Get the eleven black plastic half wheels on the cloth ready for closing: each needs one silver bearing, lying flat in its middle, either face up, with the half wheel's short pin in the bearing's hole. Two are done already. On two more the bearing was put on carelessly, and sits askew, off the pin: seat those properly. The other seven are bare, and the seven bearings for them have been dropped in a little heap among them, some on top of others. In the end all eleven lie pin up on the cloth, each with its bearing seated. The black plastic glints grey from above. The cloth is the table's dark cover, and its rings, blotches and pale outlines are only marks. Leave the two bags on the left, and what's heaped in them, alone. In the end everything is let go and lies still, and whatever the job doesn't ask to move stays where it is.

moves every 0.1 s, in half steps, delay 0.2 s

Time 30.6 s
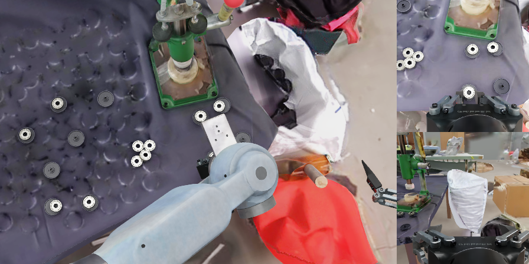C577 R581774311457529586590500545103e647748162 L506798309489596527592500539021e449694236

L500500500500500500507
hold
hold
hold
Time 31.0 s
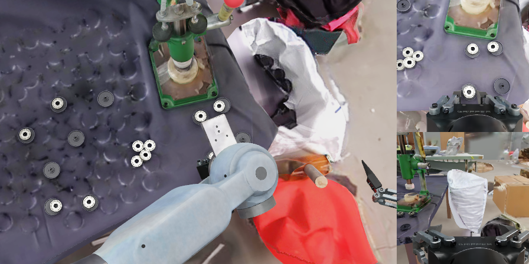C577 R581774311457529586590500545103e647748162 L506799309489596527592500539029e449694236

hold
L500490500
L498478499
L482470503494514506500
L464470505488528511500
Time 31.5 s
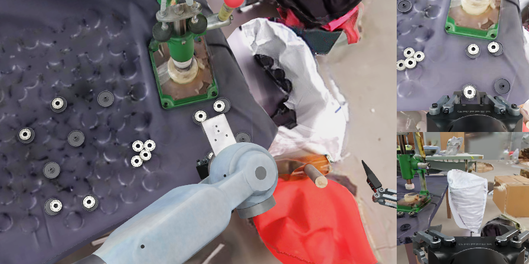C577 R581774311457529586590500545103e647748162 L506797309488596527592500539028e449693235

L439480511487526513500e491482492
L425492510488524511500e487488487
L438498508492516509500
L439498507492516509500
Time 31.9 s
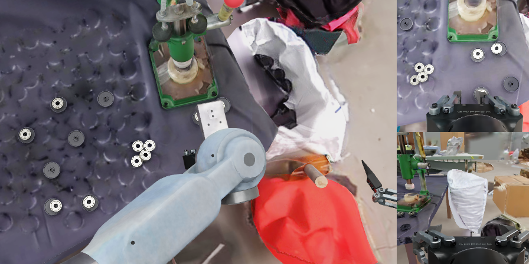C577 R581774311457529586590500545103e647748162 L496793309486597520598511518028e447689234

L439498507490520508500
L435498506492516509500
L448498508492516509500e509448513
L459500505492516509500e529408532
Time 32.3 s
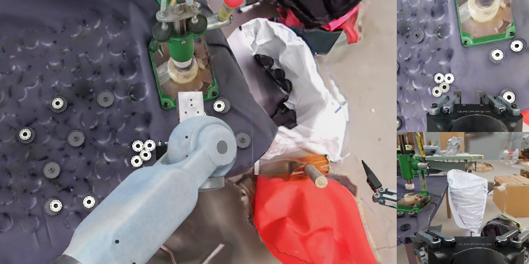C577 R581774311457529586590500545103e647748162 L484793310482597516598518504028e447684234

L458494507494516510500
L461494506495512508500
L472496504496506507500
L479500503496510507500
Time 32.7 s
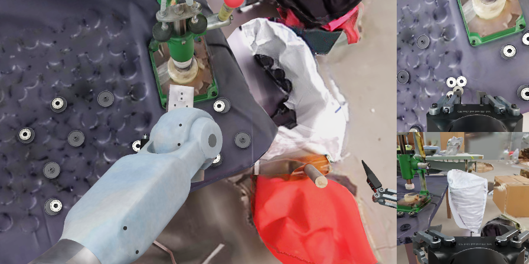C577 R581774311457529586590500545103e647748162 L478794311480597513598521493028e452672238

L485504502493516507500e554440534
L477502502493518512500e564440538
L476498504495514511500
L483504501496508507500
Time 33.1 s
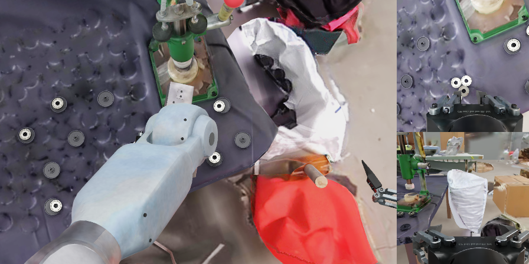C577 R581774311457529586590500545103e647748162 L475795311477597511595525482028e460663243

L493510500496506502500e537482521
L496504502e530482516
L492496505
L496498502
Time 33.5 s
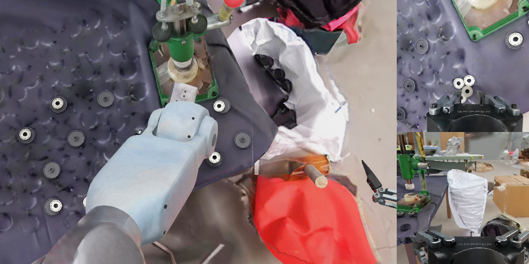C577 R581774311457529586590500545103e647748162 L474796311475596509593527476028e466659247

hold
hold
L500504500
L500512500501500503500
L501516498e524496515
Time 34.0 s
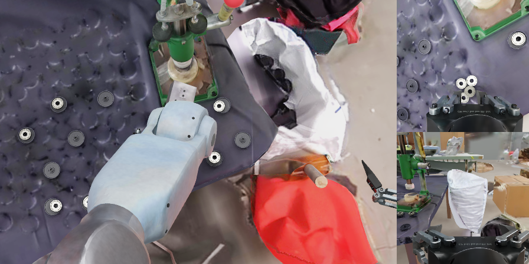C577 R581774311457529586590500545103e647748162 L473796311474596510593527477028e468658248

L500516496e526494514
L494508499
L493504500
hold
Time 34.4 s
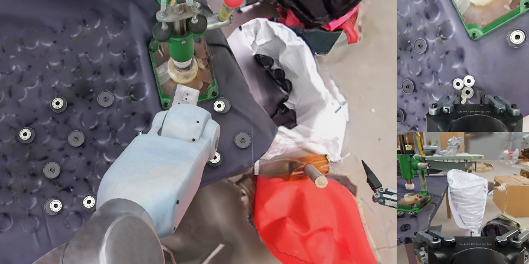C577 R581774311457529586590500545103e647748162 L473799310473596510593528476028e470658250

Le510496504
Le510496504
hold
hold
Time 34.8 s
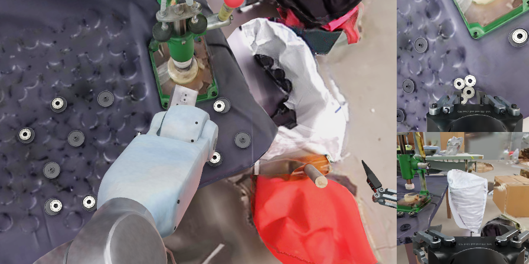C577 R581774311457529586590500545103e647748162 L473799310473596510593528476028e471658250

L499500502500500500489
L499500502500500500489
L500500500500500500492
hold
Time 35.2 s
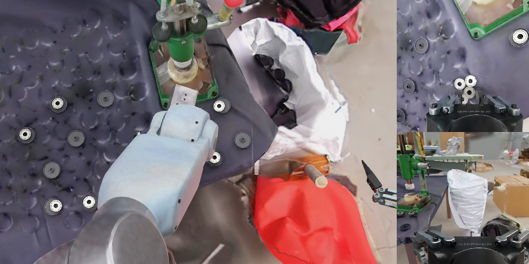C577 R581774311457529586590500545103e647748162 L473799311473596510593528477021e471657250

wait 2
L503490502501500498506
L503478502
L487468509504498493500
L474466512507496488500
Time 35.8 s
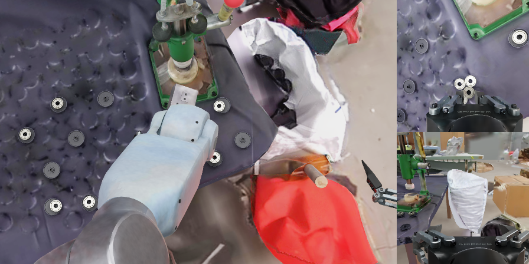C577 R581774311457529586590500545103e647748162 L473798311474596510593528477021e470656249

L445476513509496486500e468478468
L432492514509496486500e474486474
L443498509506496494500
L446498511506496494500
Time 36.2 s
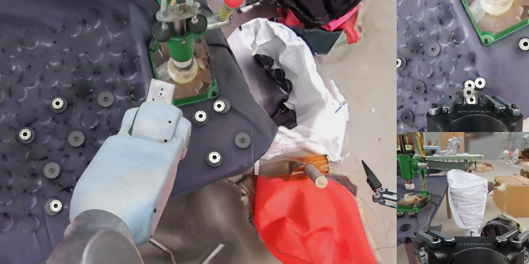C577 R581774311457529586590500545103e647748162 L464793313483597515596520480021e465652243

L443498516507496488500e481500486
L446500511507496493500e496496495
L441498508506496494500
L445498513506498490500
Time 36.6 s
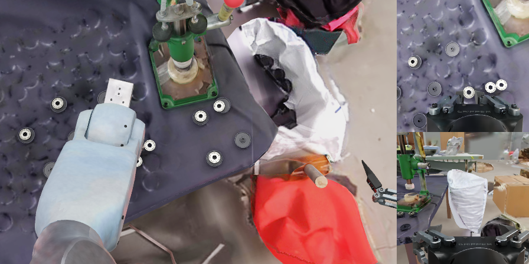C577 R581774311457529586590500545103e647748162 L455793315489598519597515483021e461653241

L441500510506496494500
L455504507506496494500e494508499
L467504508505498492500e499506502
L460504503503496495500
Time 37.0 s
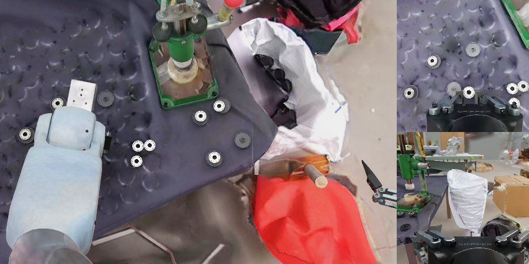C577 R581774311457529586590500545103e647748162 L447793318495597524598508484021e458654239

L466504505
L479504503501498498500
L485508502505498496500
L487512501507498493500
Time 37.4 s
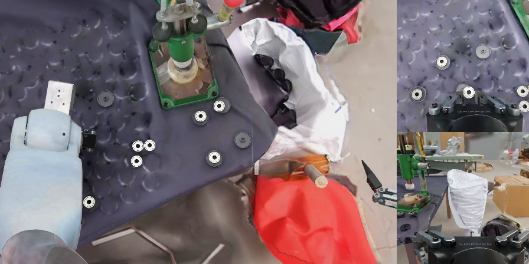C577 R581774311457529586590500545103e647748162 L441793319498597525599506486021e457655239

L488514497505498492500e496510502
L488512500503498495500e503508507
L489512498501498498500
L496514500
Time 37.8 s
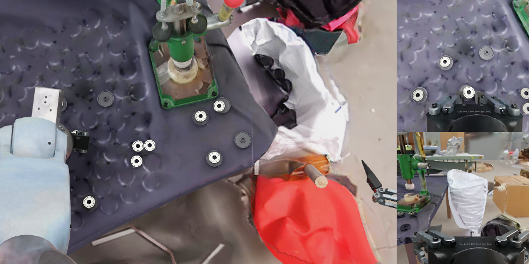C577 R581774311457529586590500545103e647748162 L439795319502596529599502487021e456657238

L498510499
hold
hold
hold
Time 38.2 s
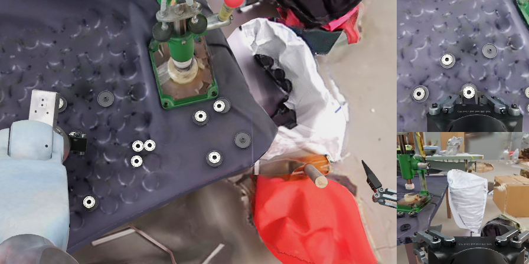C577 R581774311457529586590500545103e647748162 L439797319503596529599501488021e456659239

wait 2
L500502500
L502504501
hold
L500502500
L500502500
hold
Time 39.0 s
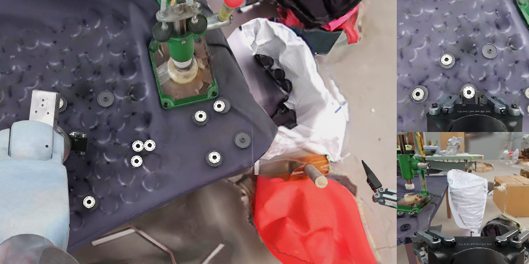C577 R581774311457529586590500545103e647748162 L439798319503596529599501488021e456659239

L500504500
hold
L500504500
hold
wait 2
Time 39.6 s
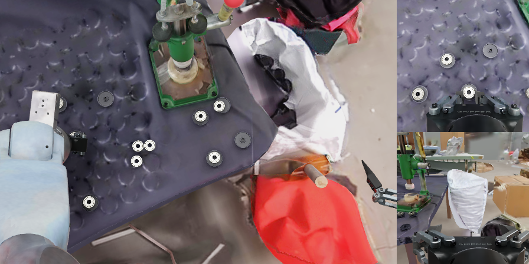C577 R581774311457529586590500545103e647748162 L439798319503596529599501488021e456659239

hold
hold
L501502498501500498514
L501502498501500498507
L501500498
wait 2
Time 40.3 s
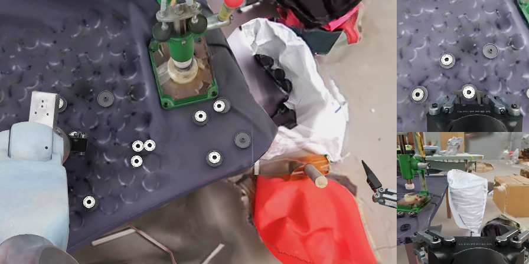C577 R581774311457529586590500545103e647748162 L439799319503595530599501488028e456660239

hold
L500488500
L500478500
L516470493
L533472485
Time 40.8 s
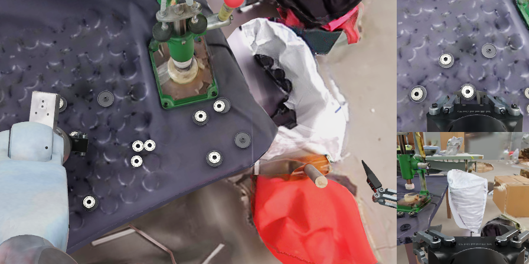C577 R581774311457529586590500545103e647748162 L440796319503595530599500488028e456657238

L556484478
L567494476
L559500478
L560498479
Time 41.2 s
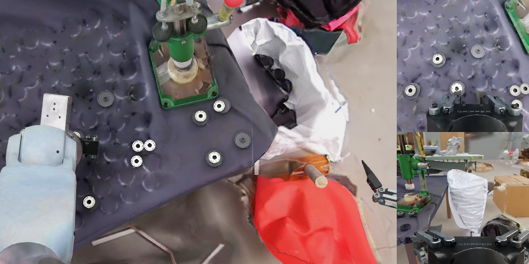C577 R581774311457529586590500545103e647748162 L450793315503595530599501488028e457652236

L559498478
L559498481
L548500483
L539502487
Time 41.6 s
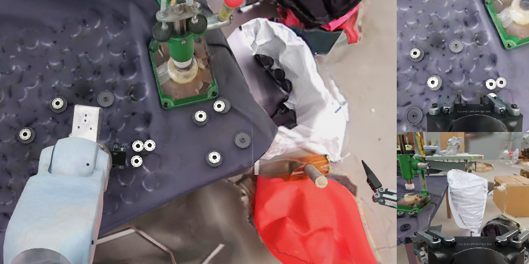C577 R581774311457529586590500545103e647748162 L459793311503595530599500488028e458649235

L532502490e494500494
L526500493e493502493
L518500495
L513506494
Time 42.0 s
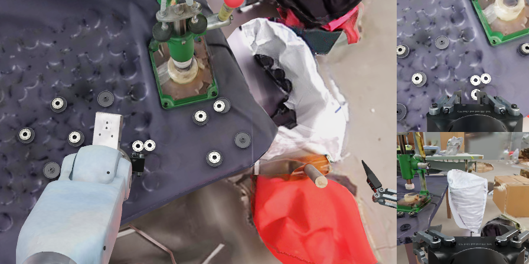C577 R581774311457529586590500545103e647748162 L466794309503595530599500488028e458648235

L509508496
L509512496
L509510496
L506510499
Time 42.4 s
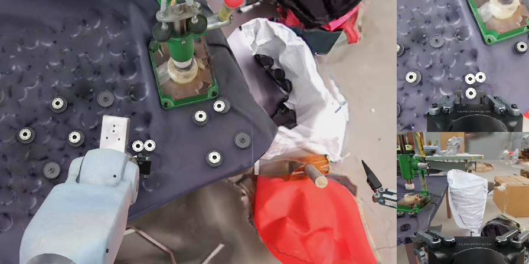C577 R581774311457529586590500545103e647748162 L468795308503595530599500488028e457648235

L503512499
L500510500
L499504502
L498500503
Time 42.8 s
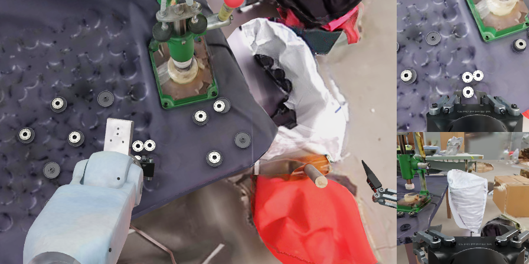C577 R581774311457529586590500545103e647748162 L469797307504595530599500488028e458649236

hold
hold
hold
hold
hold
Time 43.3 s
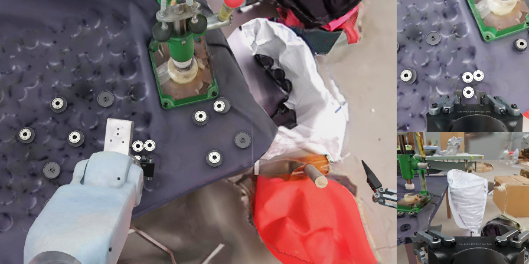C577 R581774311457529586590500545103e647748162 L469797308503595530599500488028e458650236

L500506500
L500512500
L498514499
L500512500
L500510500
L500508500
